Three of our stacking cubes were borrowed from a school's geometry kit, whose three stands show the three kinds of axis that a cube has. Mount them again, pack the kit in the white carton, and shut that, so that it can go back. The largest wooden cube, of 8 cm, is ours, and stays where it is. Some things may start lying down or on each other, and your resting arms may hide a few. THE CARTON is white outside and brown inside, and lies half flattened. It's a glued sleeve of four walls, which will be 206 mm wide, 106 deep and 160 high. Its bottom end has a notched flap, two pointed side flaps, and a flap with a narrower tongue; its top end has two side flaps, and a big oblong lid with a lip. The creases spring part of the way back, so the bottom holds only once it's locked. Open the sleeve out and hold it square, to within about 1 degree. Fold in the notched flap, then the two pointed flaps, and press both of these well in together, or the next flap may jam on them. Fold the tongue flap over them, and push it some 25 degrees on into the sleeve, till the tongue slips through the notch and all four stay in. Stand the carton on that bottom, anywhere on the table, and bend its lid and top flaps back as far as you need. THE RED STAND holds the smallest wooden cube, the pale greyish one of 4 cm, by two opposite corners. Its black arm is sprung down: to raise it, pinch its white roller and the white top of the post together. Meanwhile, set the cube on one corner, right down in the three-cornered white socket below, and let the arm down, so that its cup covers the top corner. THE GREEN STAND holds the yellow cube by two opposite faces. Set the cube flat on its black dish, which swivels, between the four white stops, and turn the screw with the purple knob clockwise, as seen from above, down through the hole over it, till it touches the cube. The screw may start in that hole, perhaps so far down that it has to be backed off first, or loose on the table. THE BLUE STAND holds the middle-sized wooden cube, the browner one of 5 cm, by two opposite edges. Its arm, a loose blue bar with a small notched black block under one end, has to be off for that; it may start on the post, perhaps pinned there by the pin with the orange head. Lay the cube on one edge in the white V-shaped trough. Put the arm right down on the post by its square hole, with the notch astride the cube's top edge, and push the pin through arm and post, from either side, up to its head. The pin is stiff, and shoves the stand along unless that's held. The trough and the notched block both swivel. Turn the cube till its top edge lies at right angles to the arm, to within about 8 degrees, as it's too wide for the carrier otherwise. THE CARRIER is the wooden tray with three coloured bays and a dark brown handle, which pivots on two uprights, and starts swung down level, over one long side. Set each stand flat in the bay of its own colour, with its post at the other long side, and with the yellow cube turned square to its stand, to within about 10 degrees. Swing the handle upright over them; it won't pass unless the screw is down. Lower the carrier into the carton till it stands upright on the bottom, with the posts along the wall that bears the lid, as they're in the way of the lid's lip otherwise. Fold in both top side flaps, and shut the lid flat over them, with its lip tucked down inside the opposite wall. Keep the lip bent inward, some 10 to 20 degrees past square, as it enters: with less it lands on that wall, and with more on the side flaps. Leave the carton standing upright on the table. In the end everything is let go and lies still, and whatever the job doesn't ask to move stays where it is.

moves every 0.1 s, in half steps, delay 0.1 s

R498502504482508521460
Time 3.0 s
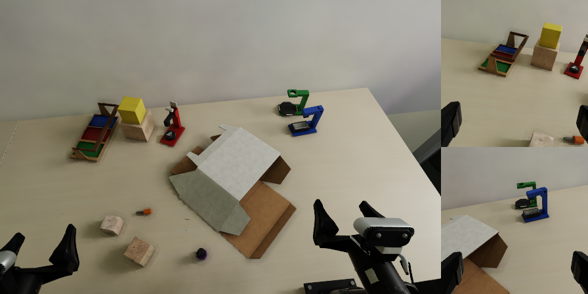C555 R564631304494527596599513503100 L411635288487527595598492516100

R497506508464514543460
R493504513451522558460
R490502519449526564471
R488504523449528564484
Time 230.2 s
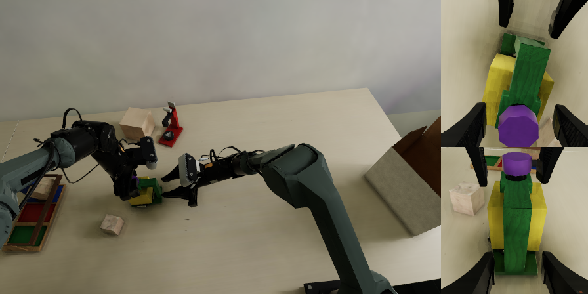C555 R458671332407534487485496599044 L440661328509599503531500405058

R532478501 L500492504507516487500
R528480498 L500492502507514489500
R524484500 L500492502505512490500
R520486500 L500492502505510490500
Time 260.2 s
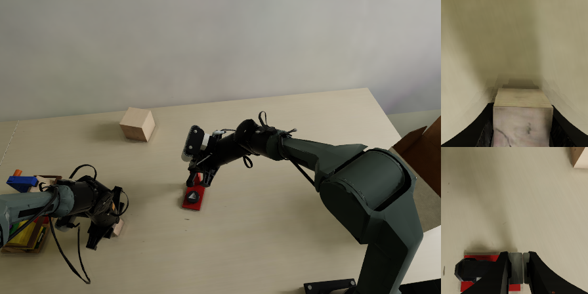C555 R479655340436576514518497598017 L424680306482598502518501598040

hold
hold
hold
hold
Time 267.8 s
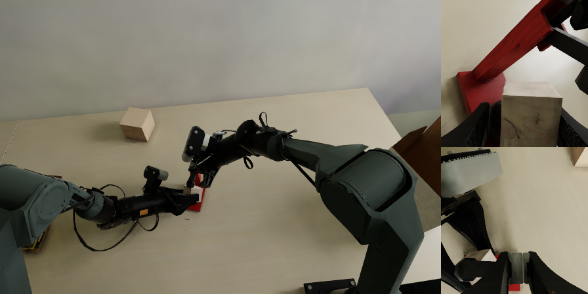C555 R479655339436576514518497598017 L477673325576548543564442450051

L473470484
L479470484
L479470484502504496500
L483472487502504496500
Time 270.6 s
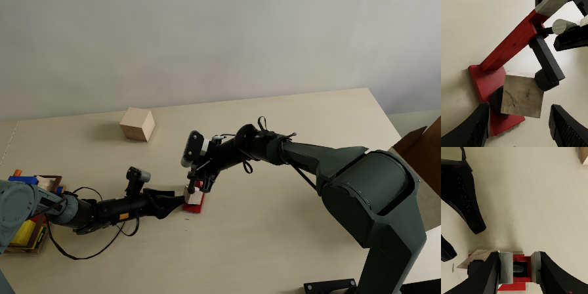C555 R479656336436576513517498598035 L470667321578547542563441449051

hold
hold
hold
R500502502500500500523
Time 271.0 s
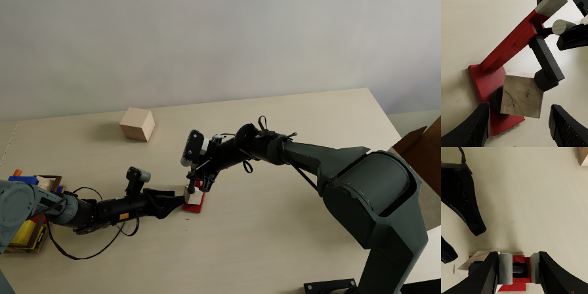C555 R479655336436576513518498598036 L470667321578547542563441449051

R500502502500498500523
R500502502502498500511
hold
hold
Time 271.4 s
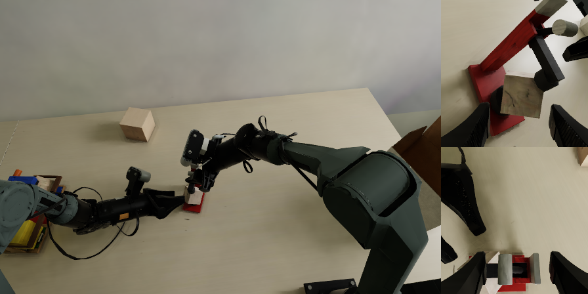C555 R479655336436576513518498598059 L470667321578547542563441449051

hold
hold
hold
hold
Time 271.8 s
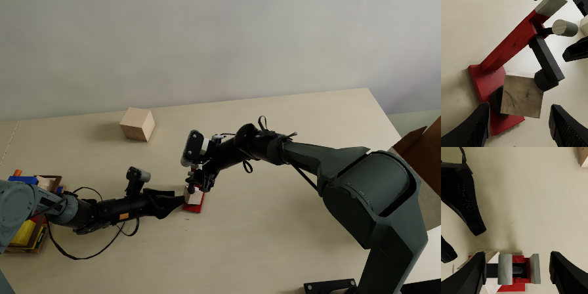C555 R479655336436576513517497599059 L470667321578547542563441449051

hold
hold
hold
R526462496 L490470521512496505500
R553426492 L480442545523490512500
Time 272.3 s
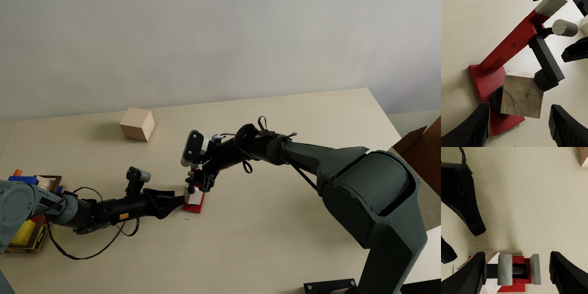C555 R479655336436575513517497598059 L470667322578547542563442449051

R587406491498514496500 L469418558531484515500
R611406487497526494500 L463410561533480517500
R634426483495542492500 L465412563529476518500
R648440482495552490500 L471414564526476522500
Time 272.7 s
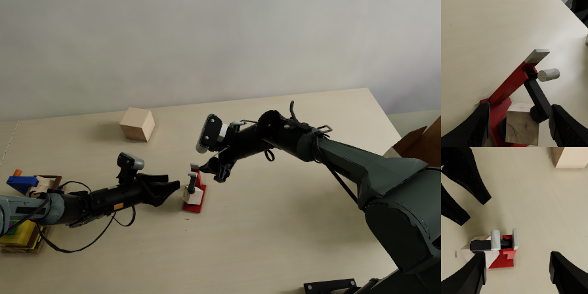C555 R492640337438575522527495596059 L467655329571544554570455445051

R652452478495560492500 L481426567520474526500
R653458474497564494500 L493434566516474529500
R651464466500566496500 L507444561508474531500
R649468464504568498500 L516450555503474532500
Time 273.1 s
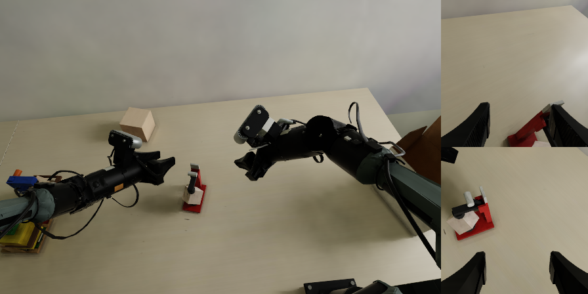C555 R516630334450578539556495582059 L464643340557546568582472450051

R646474462508568501485 L527456532492476529500
R642478459510570503486 L535462509484478527500
R636484453514570505493 L534474497484474523500
R591492467510548503500 L518484495487482517500
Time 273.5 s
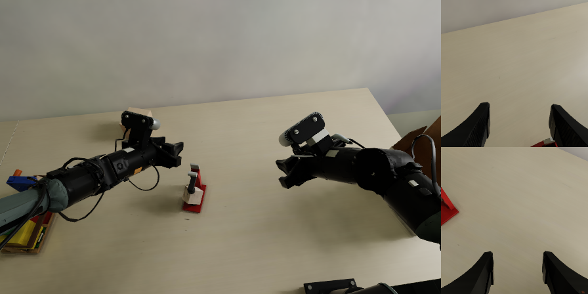C555 R540625327468575558583493555045 L470637346540557572591485461051

R547498486506524500500 L504490498487492509500
R560496479508530503500 L510494495479492510500
R587496461516548505500 L519506491471490514500
R611498447521564508500 L525520488462486517500
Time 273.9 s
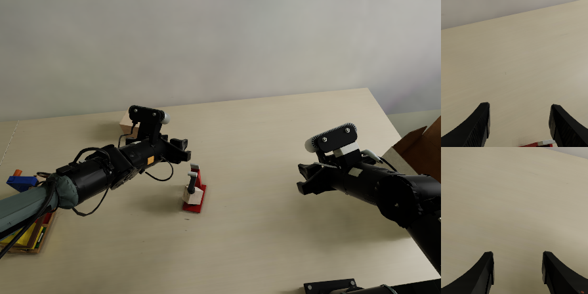C555 R552623322480572567593493536045 L472634346530564571595489470051

R617506443521568508500 L524542482458486521500
R619510445519570508500 L520556476454484522500
R627508444518574505500 L521560462450486520500
R633506443516578503500 L526560450448488518500
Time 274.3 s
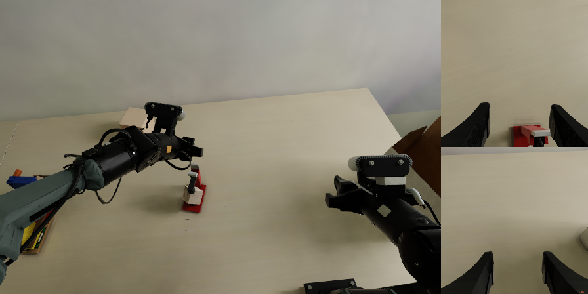C555 R571624313505562578600496497045 L475640345516580557598495478051

R643504439510582501500 L529556436446492518500
R648504436506584500500 L534552427444496518500
R643504417502586498500 L525534442461500513500
R634502403502586498500 L515518463477502508500
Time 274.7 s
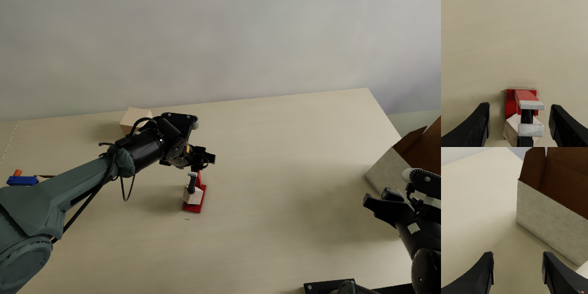C555 R598624300545559567583499445045 L480649336505595531599500486051

R618500401500580500500 L508506481490502503500
R606496404498574500500 L505500488
R598488454496554506500 L505500488
R596476498495538510500 L505500490
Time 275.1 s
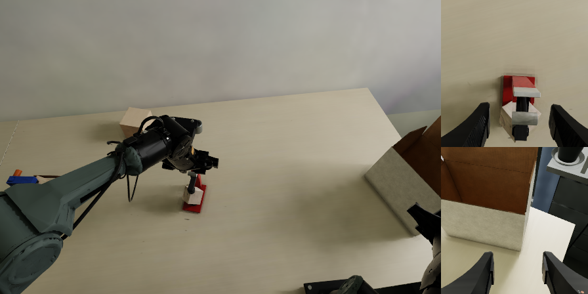C555 R616625285567561541552500415045 L480649335503596528599501486051

R601484544493524513500 L505500490
R605500569493518515500 L505500492
R605526587491514517500 L502502496
R605544593491512517500
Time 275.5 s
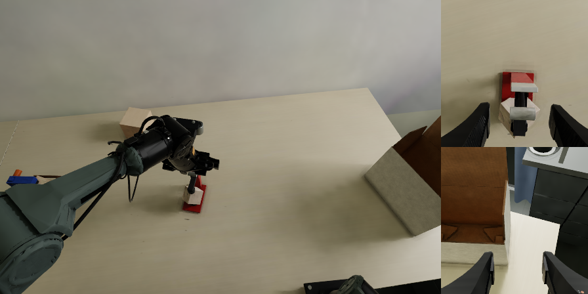C555 R633625295564571529542500409045 L481649334503596527599501485051

R571534564493508511500
R536514531
R511498509
R506494502
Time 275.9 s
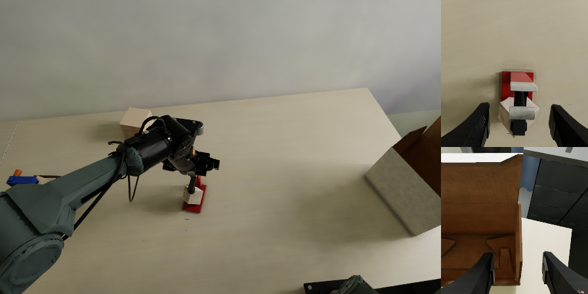C555 R641631302560576525538500408045 L481649333503596527599501485051

R504494502
R504496500
R504498500
hold
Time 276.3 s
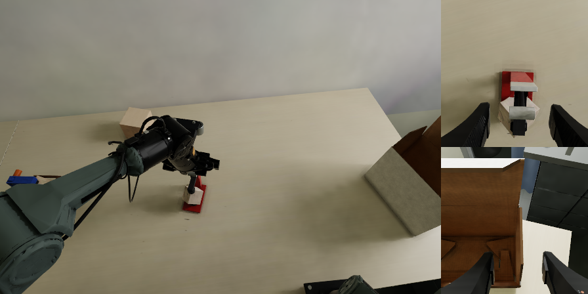C555 R642630303561576525538499408045 L481649333503596527599501485051

hold
hold
hold
R510512503 L502522506
R520524506 L503542510502502500500
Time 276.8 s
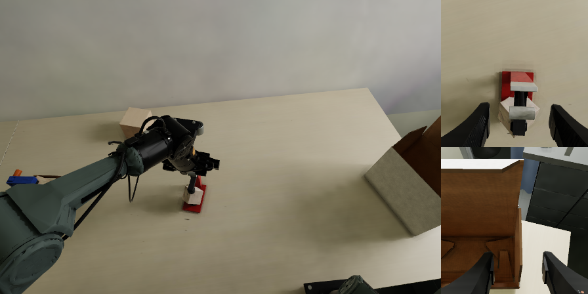C555 R642630303561576524538499408045 L481649334503596527599501485051

R523528508 L505552512
R520526504 L503550510502504500500
R518526501 L501540510
R516526499 L499530508
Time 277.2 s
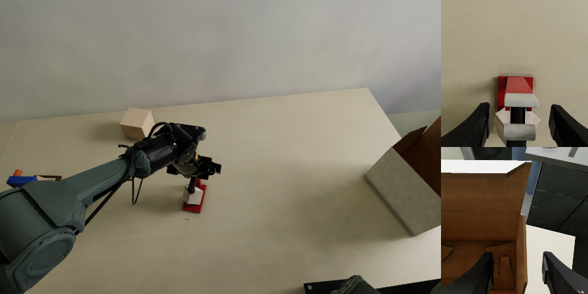C555 R646634305561575525539499408045 L482657335504596527599500483051

R514526499 L497522508
R510524497 L495520508
R508522497 L495518508
R506522497 L493520507
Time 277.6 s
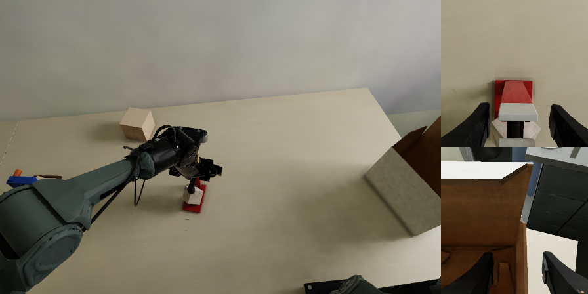C555 R648637306561575525539499408045 L483660336505596527598500483051

R506522497 L494520505
R504520494 L494516505
R502514494 L494510503
R498510494 L494506503
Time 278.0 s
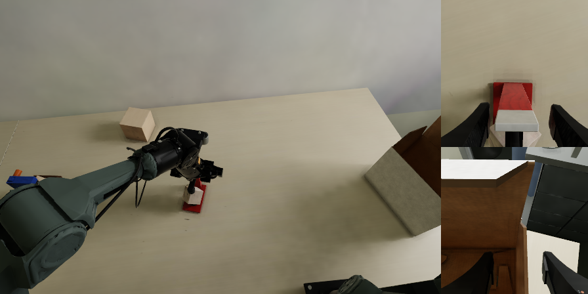C555 R650639306561575525539499408045 L483662336505596526598500482051

R497508494 L492506503
R497508494 L492504503
R497508494500500502460 L492506503500500502460
R498508494500500500460 L494504503500500500460
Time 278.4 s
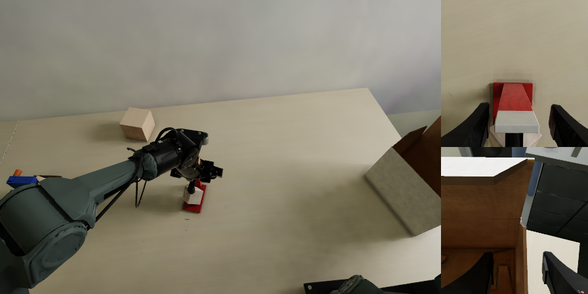C555 R649639306561575525539499408037 L483662336505596527598500482044

R498504496500498500471 L496502504500500500474
R498502498500500500491 L496502502500500500488
L496502502500500500487
L496502502500500500487
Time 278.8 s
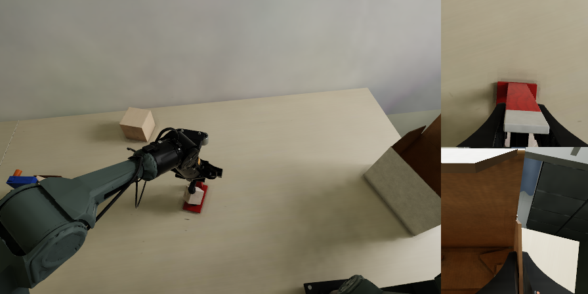C555 R649640305561575525539499408002 L483662336505596527598500482024

L498502502
hold
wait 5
R475496532500484500498 L494472502500496500490
R452492566500470500498 L488442505
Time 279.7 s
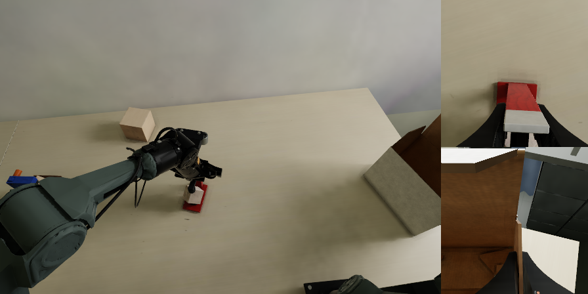C555 R649640305561575526540499408002 L482662336505596527598500482024

R430492597500456500498 L448420524504480496490
R421492610502452500498 L416398545511466493490
R415492609502450498498 L391392557515454489490
R411492609502450498498 L377396556515450489490
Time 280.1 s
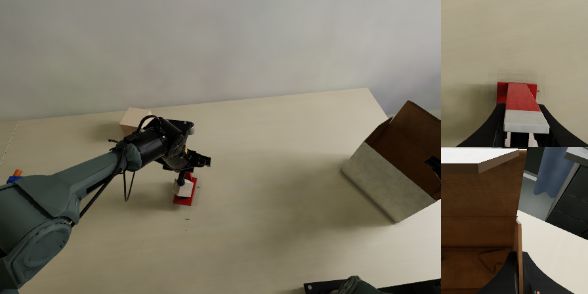C555 R638640319553576538559499419002 L472655340502596528600500493024

R403492604502450498498 L370402544515448489490
R400492600502450498498 L365408531515448491490
R394492596504450498498 L362416521515448491490
R390492591504450500498 L359426513511446493490
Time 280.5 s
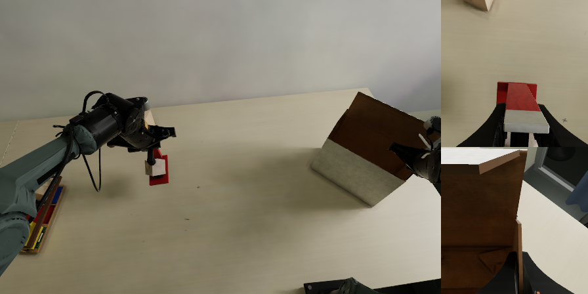C555 R620640336539576552581498442002 L447641349496594535597495525024

R383492583502450500498 L353434506508446495490
R377490578502450498498 L351440502508446495490
R372492570502452498498 L350444490508444495490
R370490564504452498498 L351446480508444497490
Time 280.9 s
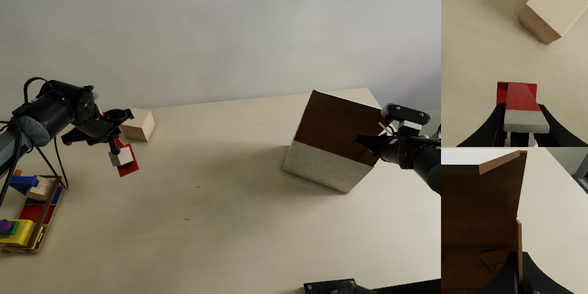C555 R602640347525576560593498464002 L425635350489593535586492550024

R365492553504452500498 L354450466506444497490
R362490549504450500498 L357452456506444497490
R358490541504450500498 L364456443506442497490
R357490534504452500498 L369458435506442497490
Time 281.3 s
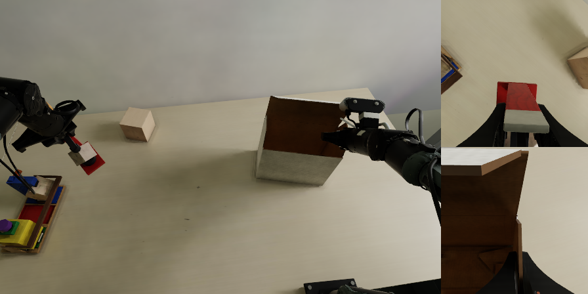C555 R577640355505576565600498494002 L397629344478593531563489577024

R356492524502452500498 L376468426504442498490
R354492516502452500498 L378478420502444498490
R353492506502452500498 L385498412496442496490
R352492498502454502498 L387514407490442495490
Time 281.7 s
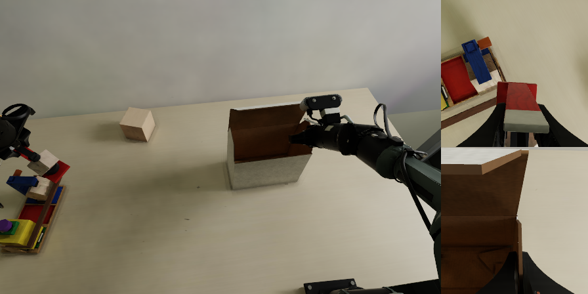C555 R556640357490575565598498518002 L378628334472593523538489592024

R352490488502454502498 L398526397487442493490
R355492480500454502498 L404534392483442491490
R356492468500454502498 L442524425489460493490
R357492462502454502498 L475508462494480498490
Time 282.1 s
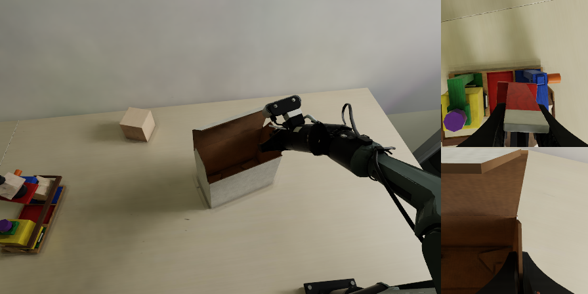C555 R529640353471575559589498546002 L358635316471596504504497600024

R357490456502454502498 L499494492500494500490
R359490454502454502498 L504488502
R404494470500468500498 L504488502
R449494486500484502498 L504488502
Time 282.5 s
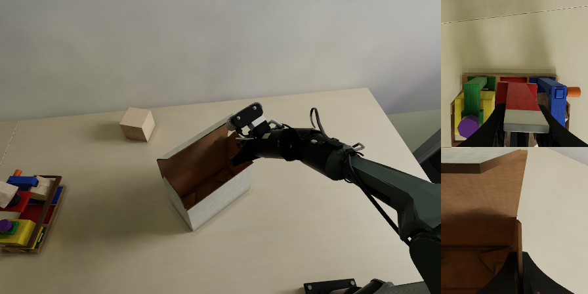C555 R508639345457575550574497567002 L358635314472596503502498600024

R478496500 L504488502
R488500503 L504488502
R490500505 L502490504
R492498505 L502490504
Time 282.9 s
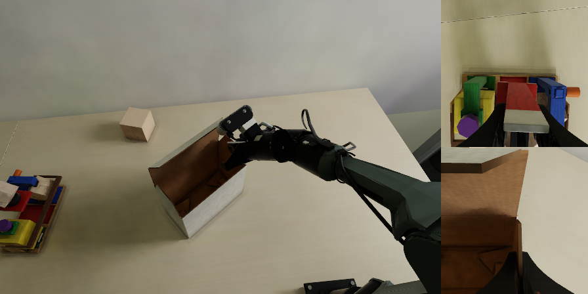C555 R506640345456575549573498568002 L358635315472596503501497600024

R494498505 L500494502
R494498505 L500496502
R494498505
R494498505
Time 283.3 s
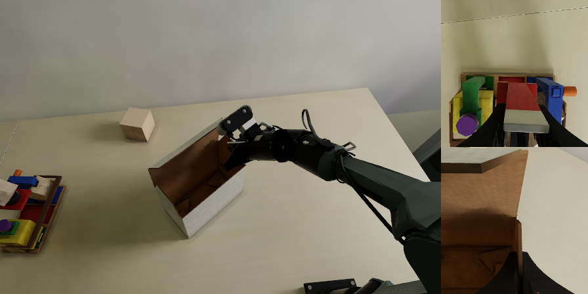C555 R506639345456575549573498568002 L358634315471596504501497600024

R494498505
R496498506
R498498504
hold
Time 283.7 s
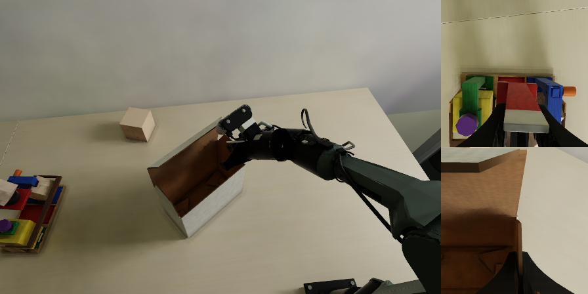C555 R506639345456575549573498568002 L358634315471596504501496600024

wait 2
L502504498498498500490
L504508498
L506512498496496498490
L504514496496496498490
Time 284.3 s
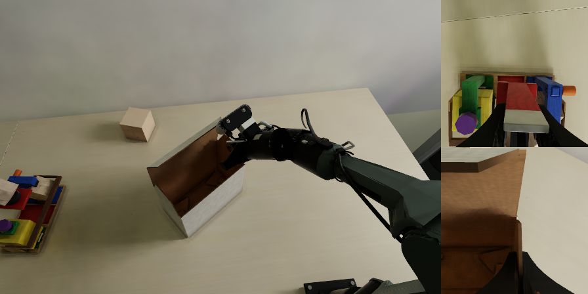C555 R506639345456575549573498568002 L359634315471596503500496600024

L502544496496496498490
L500570498
L500570498
L498568502
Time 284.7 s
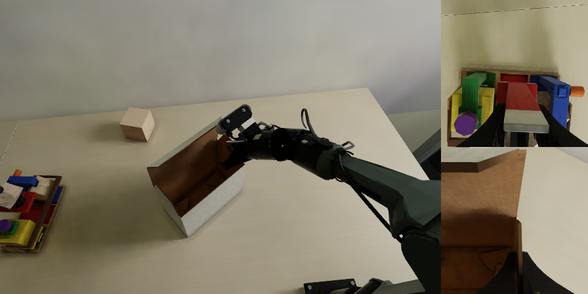C555 R506639345456575549573498568002 L359639314472596501498498600024

L498560502
L498560502500502498490
L498552502
L496546498500502494490
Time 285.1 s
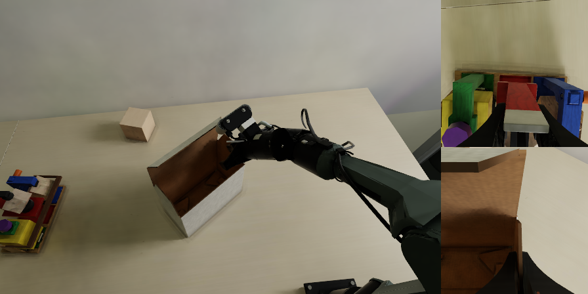C555 R506639345456575549573498568002 L359647315473596501498498600024

L494538496501500492490
L497536494501500490490
L497534492501500488490
L499534492503500488490
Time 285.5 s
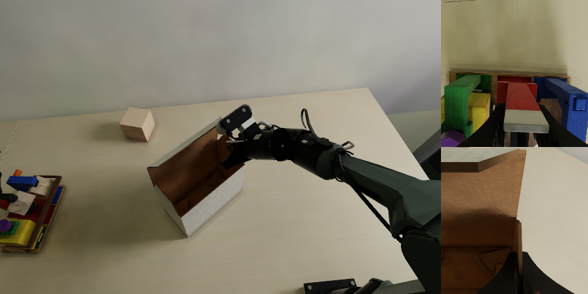C555 R506639345456575549573498568002 L359652315476597503498497600024

L498534494503500488490
L500532494503500490490
L500526494501500492490
L500522494
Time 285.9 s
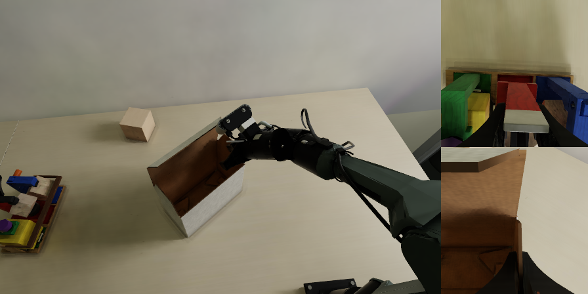C555 R506639345456575549573498568002 L359654314480598504498495600024

L500518496
L500516496
L500516496
L500516496
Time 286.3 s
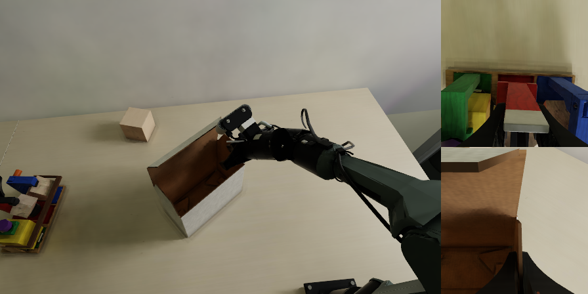C555 R506639345456575549573498568002 L358655314481598504498495600024

L500512496
L500508498
hold
hold
